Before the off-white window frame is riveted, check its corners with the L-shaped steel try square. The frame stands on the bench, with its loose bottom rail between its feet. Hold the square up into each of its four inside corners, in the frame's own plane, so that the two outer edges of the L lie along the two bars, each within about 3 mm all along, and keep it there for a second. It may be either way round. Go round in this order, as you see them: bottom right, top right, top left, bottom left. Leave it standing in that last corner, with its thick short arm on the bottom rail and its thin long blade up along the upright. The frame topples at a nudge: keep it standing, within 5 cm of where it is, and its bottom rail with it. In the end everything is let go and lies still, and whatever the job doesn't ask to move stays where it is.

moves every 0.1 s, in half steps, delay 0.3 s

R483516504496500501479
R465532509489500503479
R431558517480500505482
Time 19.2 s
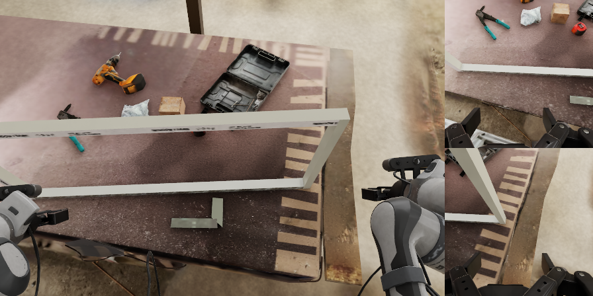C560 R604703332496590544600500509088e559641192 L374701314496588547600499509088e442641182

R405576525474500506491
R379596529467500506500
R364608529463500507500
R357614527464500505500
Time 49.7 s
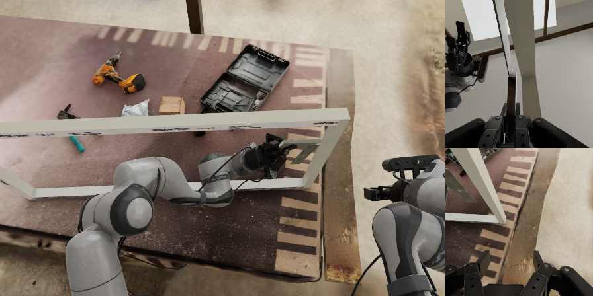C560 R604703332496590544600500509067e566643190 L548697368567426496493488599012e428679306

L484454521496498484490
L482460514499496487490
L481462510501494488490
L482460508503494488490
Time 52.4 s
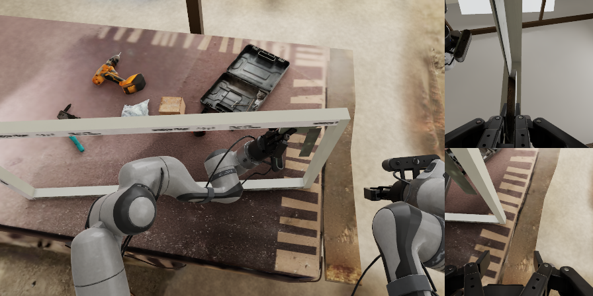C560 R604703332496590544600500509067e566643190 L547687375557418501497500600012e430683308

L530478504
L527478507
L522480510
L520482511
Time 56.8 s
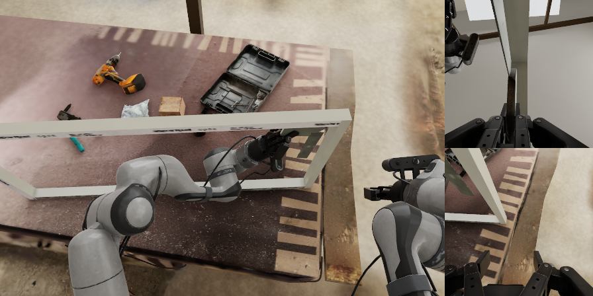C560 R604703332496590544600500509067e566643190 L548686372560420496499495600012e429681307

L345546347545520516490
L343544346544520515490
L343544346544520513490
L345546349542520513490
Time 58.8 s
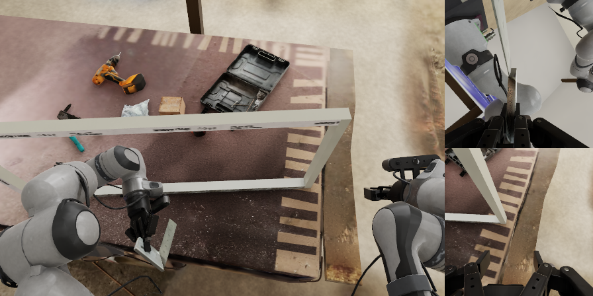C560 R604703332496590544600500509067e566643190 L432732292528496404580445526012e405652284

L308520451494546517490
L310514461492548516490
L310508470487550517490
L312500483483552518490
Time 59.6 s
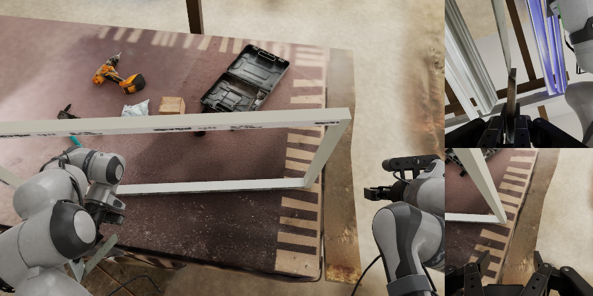C560 R604703332496590544600500509067e566643190 L375739287478501402594473478012e403653283

L345474547466556526490
L358464561465556530490
L368458571465554532490
L383450584462554534490
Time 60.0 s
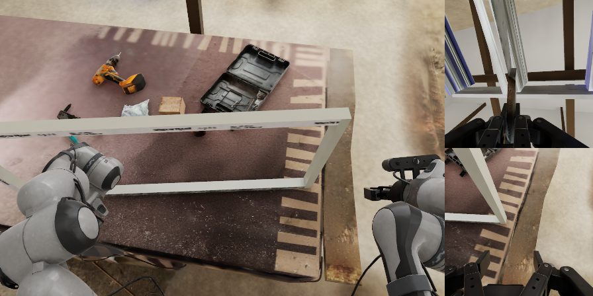C560 R604703332496590544600500509067e566643190 L352737293454492412588487455012e403654284

L396446593462552536490
L411438603463550538490
L424434613463550538490
L440428619465548541490
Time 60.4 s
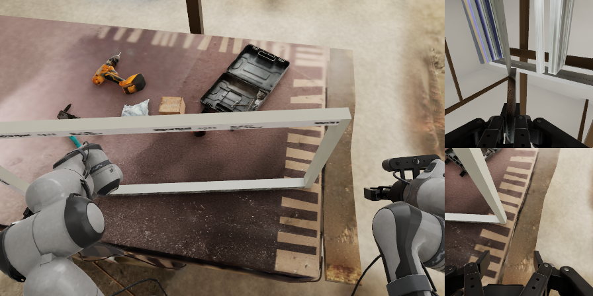C560 R604703332496590544600500509067e566643190 L330728310431470434569500427012e404658288

L454424622466546543490
L469420620468542543490
L480418619472538544490
L492420605474532543490
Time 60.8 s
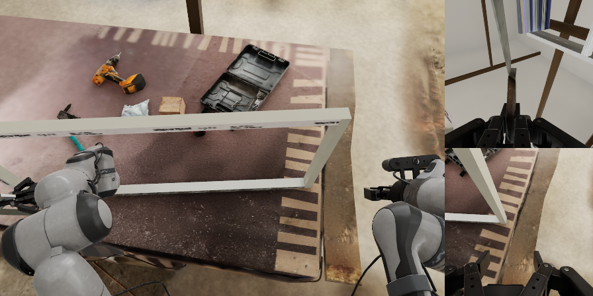C560 R604703332496590544600500509067e566643190 L320715330424449461542506410012e407660291

L496424594477528542490
L501436575478520538490
L503446561481516534490
L502462542482508529490
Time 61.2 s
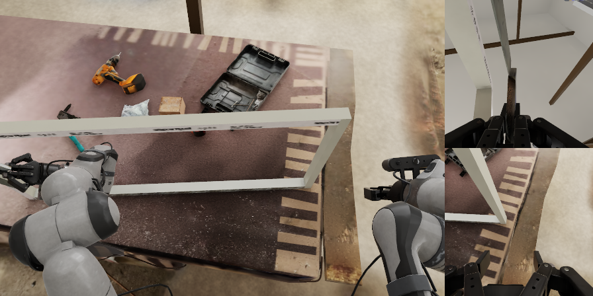C560 R604703332496590544600500509067e566643190 L318701348429432481519507402012e409662293

L500474531483504525490
L495494513485498517490
L491510502486494513490
L487520493485492509490
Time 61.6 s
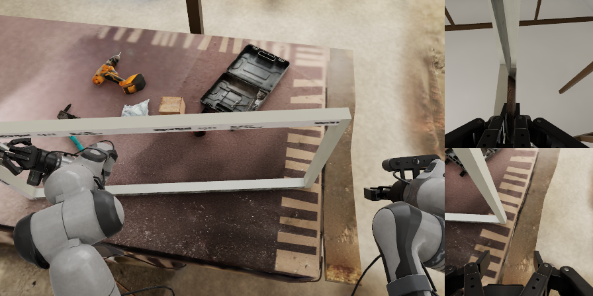C560 R604703332496590544600500509067e566643190 L321687361440420494502506400012e411662295

L486524490486490507490
L486524488486490507490
L486522488486490507490
L488520489488490507490
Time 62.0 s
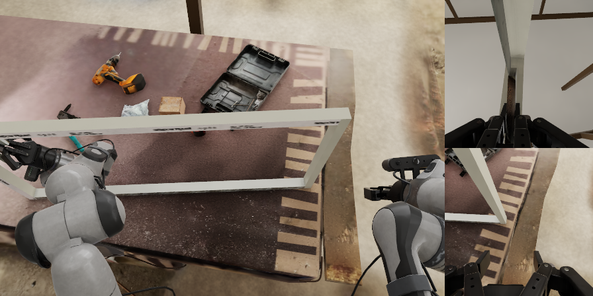C560 R604703332496590544600500509067e566643190 L322685363442419496499506400012e412663295

L494514492490492506490
L501506496495494503490
hold
L502494499
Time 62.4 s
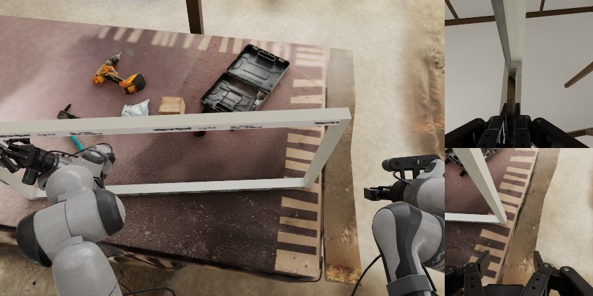C560 R604703332496590544600500509067e566643190 L320687362444417498502501400012e411664296

L502494499
L500496498
hold
hold
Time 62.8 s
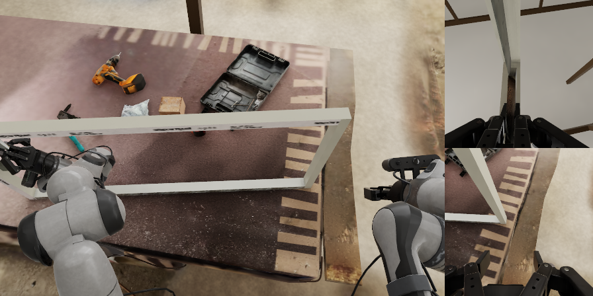C560 R604703332496590544600500509067e566643190 L320688362445416499504499400012e411665296

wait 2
L499498498
L497498495
L497500495
L497502495
L497502495
L497504495
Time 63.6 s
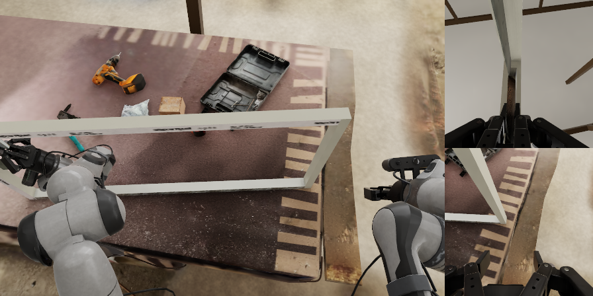C560 R604703332496590544600500509067e566643190 L320688362445416498504500400012e411665296

L497502497
L499502498
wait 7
L495498505
L489494510500500502490
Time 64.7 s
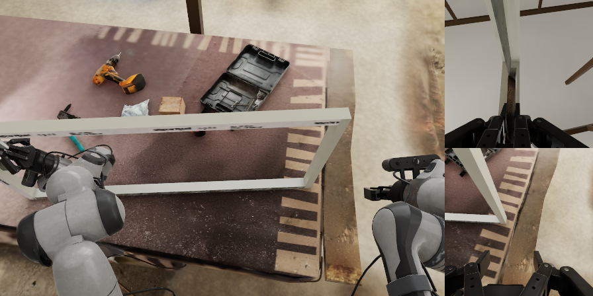C560 R604703332496590544600500509067e566643190 L320688362445417498504500400012e411665296

L484488514
L477482517
L472478520
L472474520
L474476520
L477476519499502506490
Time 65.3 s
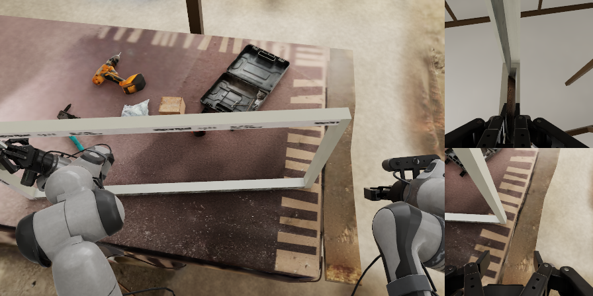C560 R604703332496590544600500509067e566643190 L319687362444417498504500400012e411664296

L481480518499502506490
L483480516499502506490
L486482513499502506490
L488484514496502507490
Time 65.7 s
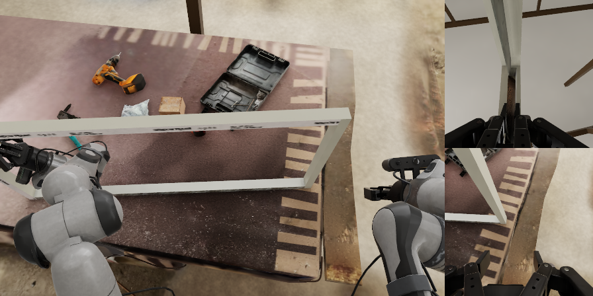C560 R604703332496590544600500509067e566643190 L316684362444417496505501400012e410664295

L491486512496502507490
L491488510497502505490
L493490513497502505490
L493490513497502505490
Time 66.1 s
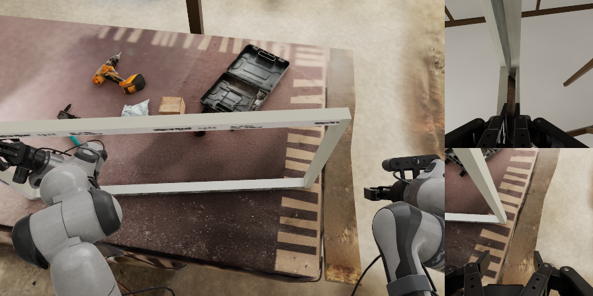C560 R604703332496590544600500509067e566643190 L314683362444417496505501400012e410664295

L493492513497502505490
L493492513497502505490
L493492513497502505490
L493494511
L494496509
L494496507
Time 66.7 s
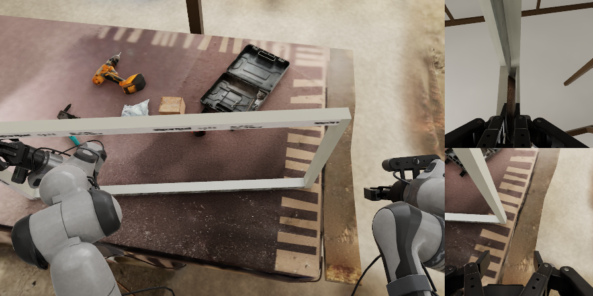C560 R604703332496590544600500509067e566643190 L314682362445417496505501400012e410664295

L495496505
L495496503
L498496501
hold
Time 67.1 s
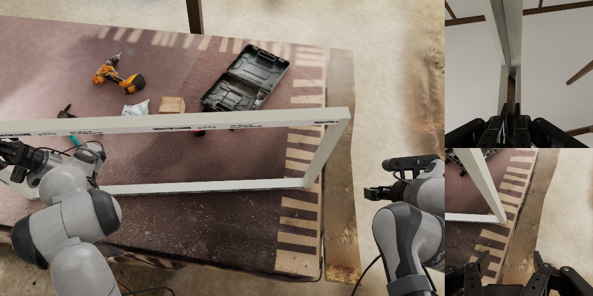C560 R604703332496590544600500509067e566643190 L314682363445416498504499400012e409664295

hold
hold
hold
L502496499
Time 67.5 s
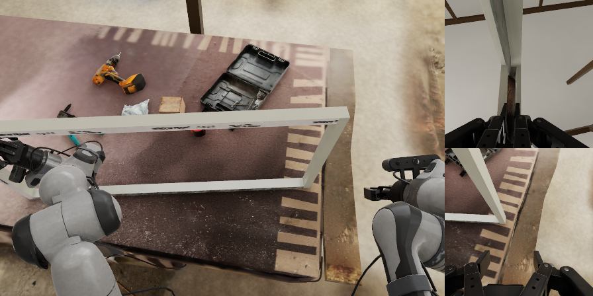C560 R604703332496590544600500509067e566643190 L313682363446416498504499400012e409664295

L502496499
L503498497
L503498497
L503498497
L503498497
L503498497
L503498497
L503498497
L503498497
L503502497
L505508497501500496490
L515518498
L525526498502500492490
L548558506503510486490
L567588513507520481490
L568618516511534472490
